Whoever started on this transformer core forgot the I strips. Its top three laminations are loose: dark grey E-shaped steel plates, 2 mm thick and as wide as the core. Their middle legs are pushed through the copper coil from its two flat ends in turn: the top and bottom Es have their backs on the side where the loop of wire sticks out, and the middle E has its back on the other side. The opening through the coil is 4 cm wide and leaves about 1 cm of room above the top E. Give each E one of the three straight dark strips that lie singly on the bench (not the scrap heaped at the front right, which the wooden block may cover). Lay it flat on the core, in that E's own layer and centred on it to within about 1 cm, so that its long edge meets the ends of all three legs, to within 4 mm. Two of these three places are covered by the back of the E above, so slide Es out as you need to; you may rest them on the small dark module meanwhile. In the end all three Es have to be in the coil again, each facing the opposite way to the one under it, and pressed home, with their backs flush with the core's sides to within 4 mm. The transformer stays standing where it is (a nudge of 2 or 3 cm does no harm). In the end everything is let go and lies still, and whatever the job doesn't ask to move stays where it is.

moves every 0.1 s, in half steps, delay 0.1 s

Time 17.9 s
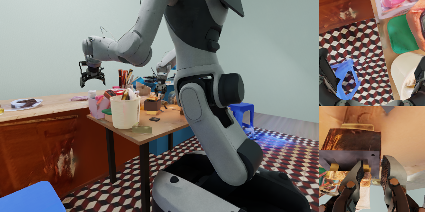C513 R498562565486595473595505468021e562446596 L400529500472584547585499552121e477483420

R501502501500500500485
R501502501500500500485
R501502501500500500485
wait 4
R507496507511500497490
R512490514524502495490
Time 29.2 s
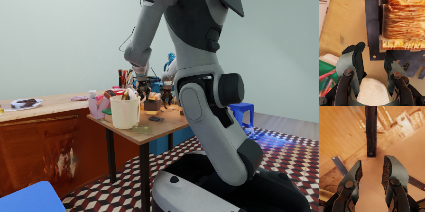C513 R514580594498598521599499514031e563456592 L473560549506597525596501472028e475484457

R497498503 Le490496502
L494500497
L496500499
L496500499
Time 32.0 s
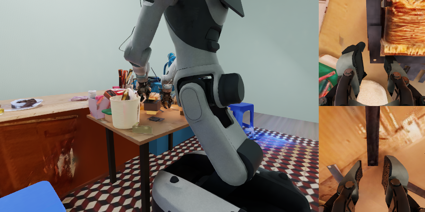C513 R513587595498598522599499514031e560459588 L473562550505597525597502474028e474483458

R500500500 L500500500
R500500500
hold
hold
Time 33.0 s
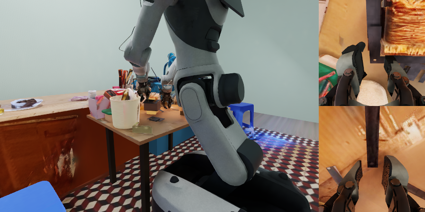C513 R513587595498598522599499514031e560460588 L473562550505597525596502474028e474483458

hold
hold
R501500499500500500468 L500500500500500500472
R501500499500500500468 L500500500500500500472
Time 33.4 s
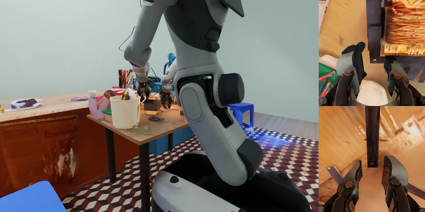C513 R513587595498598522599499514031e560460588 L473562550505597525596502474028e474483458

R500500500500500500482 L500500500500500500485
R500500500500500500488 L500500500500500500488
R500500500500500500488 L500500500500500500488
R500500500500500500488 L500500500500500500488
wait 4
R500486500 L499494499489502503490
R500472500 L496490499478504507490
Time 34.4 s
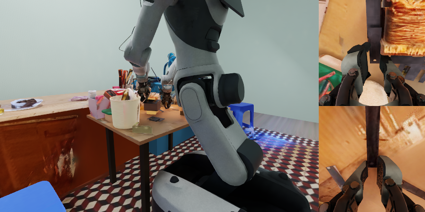C513 R514587595498598522599499515013e560459588 L473562549505597523596502474013e474483458

R496462486501486501490 L493488481486504504490
R491456468501472501490 L488492457
R493458464500464500490 L480502433
R489460474500462500490 L481500434
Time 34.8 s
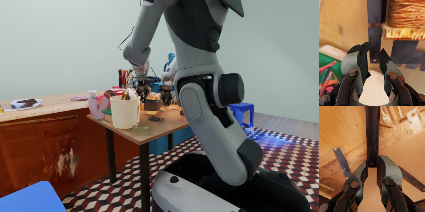C513 R513580590494598521596500528013e561454592 L470561544503599515596502472013e473483458

R491468486500468500490 L514492443504500498490
R492476490500474500490 L541488448506500497490e495504431
R493478493500476500490 L557486449506500497490e498502434
R494486495500484500490 L535492467
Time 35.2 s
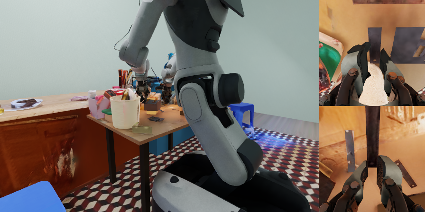C513 R511574587490598520588499547013e560448594 L473560534504598517596501473013e472484446

R491486495500484500490 L537492466504502498490
R491484492500478500490 L542484457507500498490
R488478492500476500490 L552484445506502497490
R493486493500484500490 L536490463
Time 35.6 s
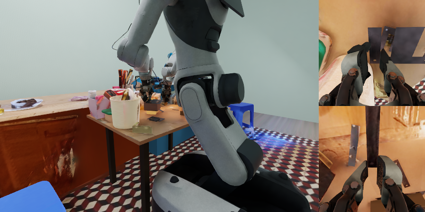C513 R510571586488598518579499561013e558444595 L481557524504598522596502473013e472484434

R491486495501484501490 L531488460506502497490e491486454
R491484492500478500490 L529482448508500497490e487478434
R490480491500474500490 L535482432507502498490
R493486496500484500490e502488504 L526488456
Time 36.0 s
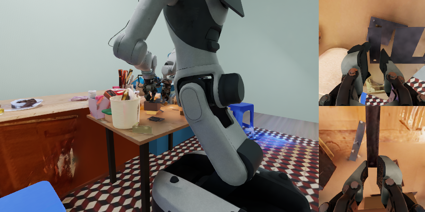C513 R509568584485598516570499571013e556440595 L487554515506596526596502472013e472481422

R494486495500484500490e504488504 L522488455506500497490
R493484493499480501490 L517482443508500497490
R491480492499476501490 L517484424506500497490
R493486496501484501490 L512488451
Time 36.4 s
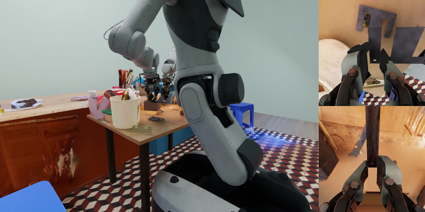C513 R507565583483598513559500581013e556437596 L492551504507595531596502472013e471476411

R490482491500478500490 L506494481
R488476484500466500490 L501496501
R482468481501460501490
R483472477500464500490
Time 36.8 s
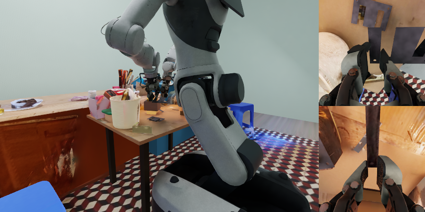C513 R506562581481598510545500589013e554432596 L493550500508595531596501472013e471473406

R488480484500478500490
R491492483501492501490e499500499
R492500479e500510500
R493502475
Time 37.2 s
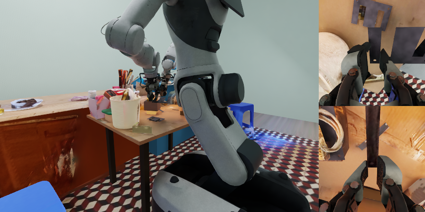C513 R503558578479597508529499596013e551428595 L493550500508595531596501472013e471473406

R496502480
R495500482
R495500482
R494502483
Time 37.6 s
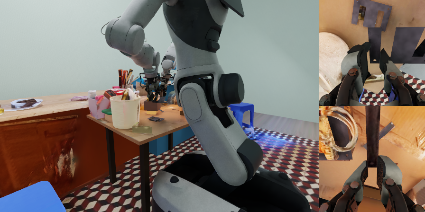C513 R503558575479597507529499596013e550429594 L493550500508595531596501472013e471473406

R495502485
R495500487
R497500492
R498500493
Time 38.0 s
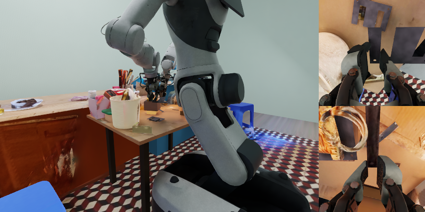C513 R502558572479597507529499596013e550430594 L493550500508595531596501472013e471473406

R498500496
R498500496
R498500496
R498500496
R498500496
R498500496
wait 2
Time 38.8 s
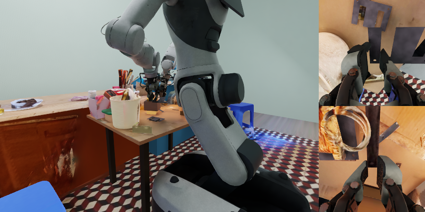C513 R502558572479597507529499596013e549430594 L493550500508595531596501472013e471473406

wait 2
R494502486
R490506472
R485508460500500503490
R485508457500500506490
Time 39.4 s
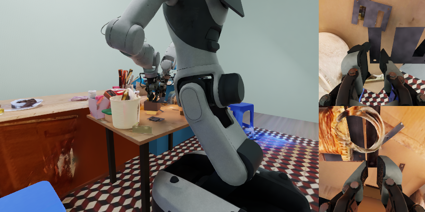C513 R501559568478597508530499595013e548432593 L493550500508595531596501472013e471473406

R490510469
R498514485
R500508500
hold
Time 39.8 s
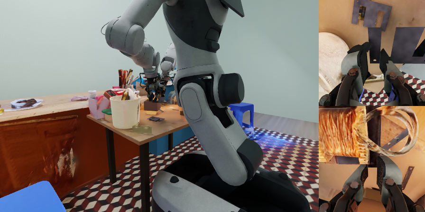C513 R499561563476597508529500596013e546435591 L493550500508595531596501472013e471473406

R499500501500500500515
R499500501500500500515
R499500501500500500511
hold
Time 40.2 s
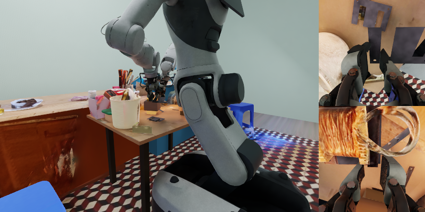C513 R499561563476597508529500596025e546435591 L493550500508595531596501472013e471473406

hold
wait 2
R510486498
R518472495
R533466517500488494505
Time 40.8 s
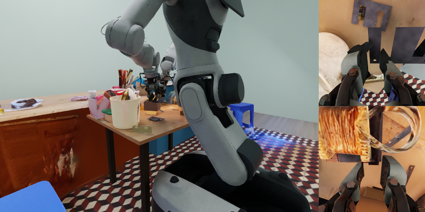C513 R499560563477597507529500596026e547435591 L493550500508595531596501472013e471473406

R546468539498476490505
R542482557501470487500e522454514
R537494560502468486500e515468508
R531504558501468487500
